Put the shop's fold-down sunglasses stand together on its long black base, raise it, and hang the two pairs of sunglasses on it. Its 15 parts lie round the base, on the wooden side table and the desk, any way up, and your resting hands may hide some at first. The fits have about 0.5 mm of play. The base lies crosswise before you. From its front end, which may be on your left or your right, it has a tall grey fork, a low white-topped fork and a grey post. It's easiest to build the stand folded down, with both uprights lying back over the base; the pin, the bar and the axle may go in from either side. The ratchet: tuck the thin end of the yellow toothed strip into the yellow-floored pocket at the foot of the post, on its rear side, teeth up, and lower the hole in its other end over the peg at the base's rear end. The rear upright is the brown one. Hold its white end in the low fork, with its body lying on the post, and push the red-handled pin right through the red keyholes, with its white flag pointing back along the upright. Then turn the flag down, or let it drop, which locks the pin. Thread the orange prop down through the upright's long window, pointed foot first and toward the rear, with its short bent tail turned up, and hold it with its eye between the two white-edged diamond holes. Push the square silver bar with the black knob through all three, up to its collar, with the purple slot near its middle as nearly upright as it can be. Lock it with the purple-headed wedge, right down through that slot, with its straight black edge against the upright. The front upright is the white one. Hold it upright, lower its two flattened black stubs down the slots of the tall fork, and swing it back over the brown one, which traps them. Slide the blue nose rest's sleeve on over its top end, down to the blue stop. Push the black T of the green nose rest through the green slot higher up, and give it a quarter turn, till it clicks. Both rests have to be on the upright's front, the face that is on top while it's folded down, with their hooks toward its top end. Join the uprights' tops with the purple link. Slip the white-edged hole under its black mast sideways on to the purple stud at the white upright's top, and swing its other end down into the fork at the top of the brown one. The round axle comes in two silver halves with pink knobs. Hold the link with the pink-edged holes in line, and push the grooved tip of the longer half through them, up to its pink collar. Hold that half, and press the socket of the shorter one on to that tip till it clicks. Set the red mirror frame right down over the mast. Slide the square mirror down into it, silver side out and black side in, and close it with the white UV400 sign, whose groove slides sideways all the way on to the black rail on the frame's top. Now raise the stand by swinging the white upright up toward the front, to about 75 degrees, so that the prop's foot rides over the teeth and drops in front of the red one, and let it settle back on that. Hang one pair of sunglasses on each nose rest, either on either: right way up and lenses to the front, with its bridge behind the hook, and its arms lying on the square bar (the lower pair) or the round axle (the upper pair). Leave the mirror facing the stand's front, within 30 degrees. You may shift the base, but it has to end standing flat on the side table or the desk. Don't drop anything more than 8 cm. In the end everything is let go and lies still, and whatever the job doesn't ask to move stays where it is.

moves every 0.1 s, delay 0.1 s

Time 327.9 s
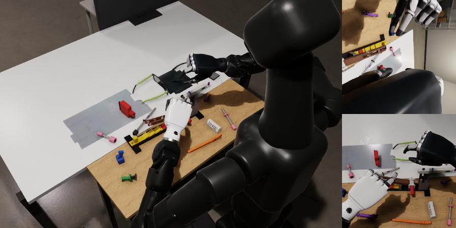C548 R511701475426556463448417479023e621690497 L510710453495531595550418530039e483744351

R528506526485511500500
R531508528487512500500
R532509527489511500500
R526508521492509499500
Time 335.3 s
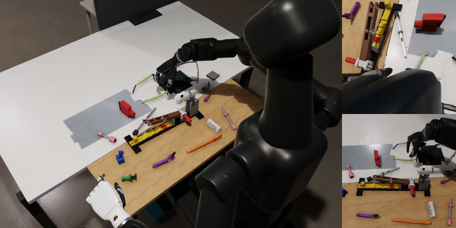C548 R491742506477584451420513559024e568677483 L454724384486549586428435525040e518734296

R478528481505495502500
R485521482502496501500
R487519479500495500500
R485519479502495501500
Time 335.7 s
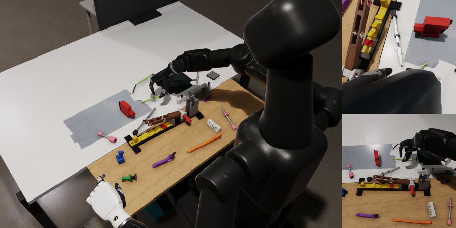C548 R485750500478585453417508555024e563683479 L454724384486549586428435525040e518734296

R482520475502494502500
R488517476500495501500
R491513480500496501500e491504491 Le502504503
R493510484501496501500e492501492 Le502504504
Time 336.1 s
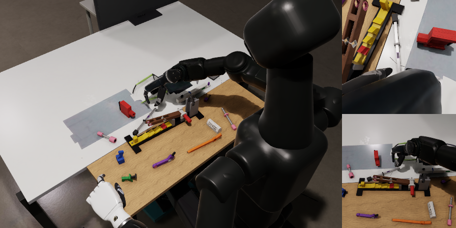C548 R480756493478585453414505550024e560687475 L454725384487549586428436525040e519735296

R493508485502496500500
R492505485501496501500
R493504487500497501500
R495504490
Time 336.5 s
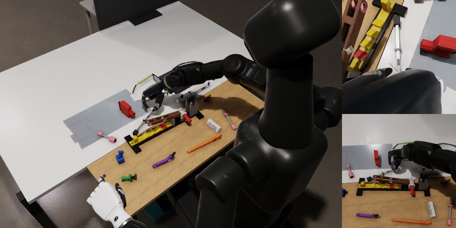C548 R477758488479586454411503546024e557688473 L454725384487549586428436525040e519735296

R496504491500498500500
R496504492
R496504492500498501500
R496504493
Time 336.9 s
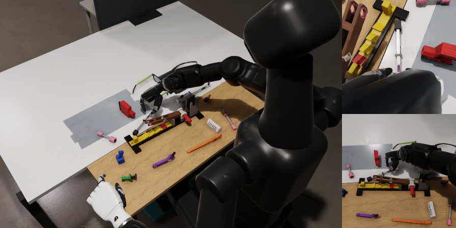C548 R476760485479586453411503545024e556689471 L454725384487549586428436525040e519735296

R498503495
R499502497
hold
hold
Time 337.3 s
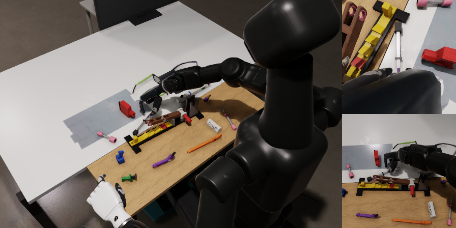C548 R475760484479586453410503544024e556690471 L454725384487549586428436525040e519735296

hold
R499506497
R498510495
R498512493
R499509494
R499507496
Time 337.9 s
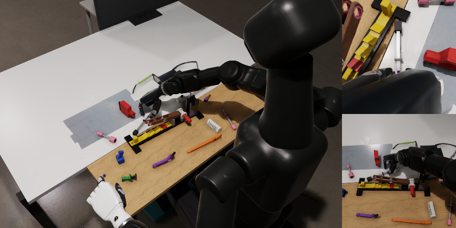C548 R475764483479586453410503544024e555692469 L454725384487549586428436525040e519735296

R499507497
R499508496
R499508495
R499508496
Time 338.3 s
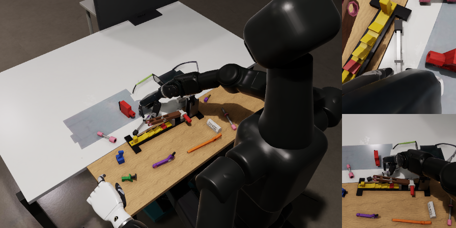C548 R474766482479586453410502544024e555694468 L454725384487549586428436525040e519735296

R499505497
R500503498
hold
hold
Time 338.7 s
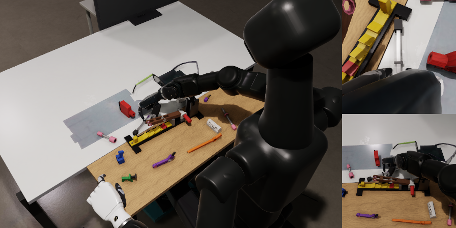C548 R474767482479586453410502544024e554695467 L454725384487549586428436525040e519735296

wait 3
R500501499500499499473
R500501499500499499473
hold
hold
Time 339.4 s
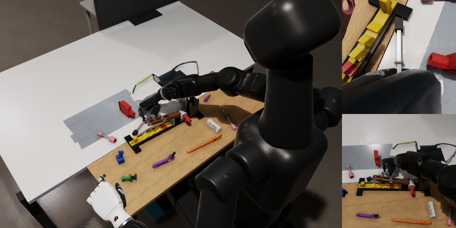C548 R474767481480586453410502544007e554696466 L454725384487549586428436525040e519735296

hold
hold
hold
hold
hold
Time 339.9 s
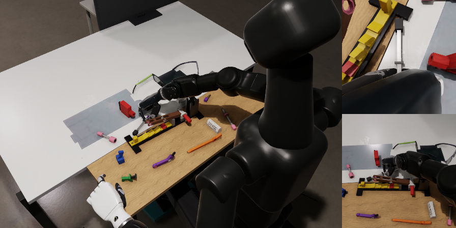C548 R474767481480586453410503544007e554694467 L454725384487549586428436525040e519735296

hold
R499476503
R498454505501500501497
R496441521508500502497
R495440534514499502497
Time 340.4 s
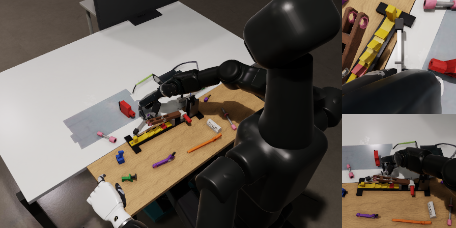C548 R475757482482587454409503542007e555686470 L454725384487549586428436525040e519735296

R496442536515499501497
R498443532514499500497
R503442525513498499497
R508440521511497497497
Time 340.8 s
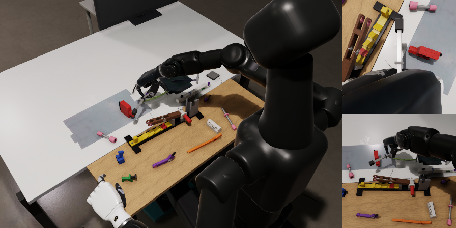C548 R474737493484594470408497539007e557671473 L454725384487549586428436525040e519735296

R518443507506494495497
R524446495503492494497
R527461485499491495497
R525473482497491497497
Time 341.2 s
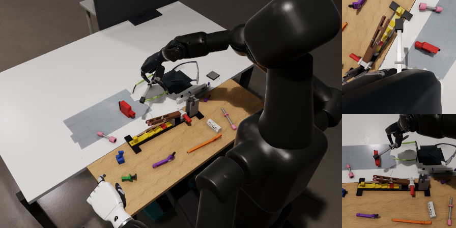C548 R483720492496596474405504530007e562655475 L454725384487549586428436525040e519735296

R526482480496491497497e520470504
R527493480496491498497e521477506
R527499481497490501497
R527504482496491501497
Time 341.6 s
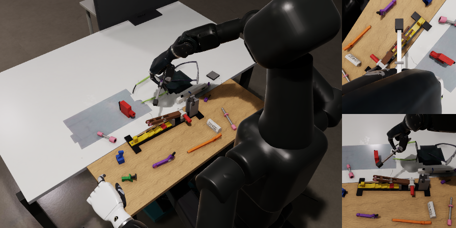C548 R495719481504594467401509514007e571646478 L454725384487549586428436525040e519735296

R525514486496493501497
R521523489496495502497
R522529489496496502497
R519532487496497502497
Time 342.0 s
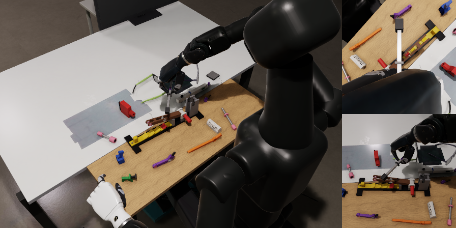C548 R502726477505593464400507506007e576647482 L454725384487549586428436525040e519735296

R515533486496498502497
R513533486496498501497
R512534483496498501497e496517504
R510534482496499501497e494517502
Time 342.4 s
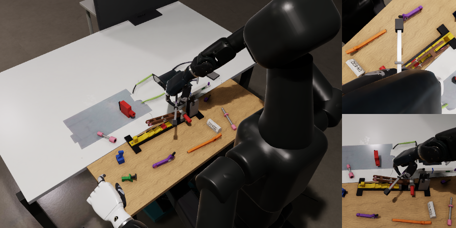C548 R507740471503592460400504501007e577655485 L454725384487549586428436525041e519735296

R508533479496498500497
R507532475495498501497
R506532474495498501497
R507531474495497500497
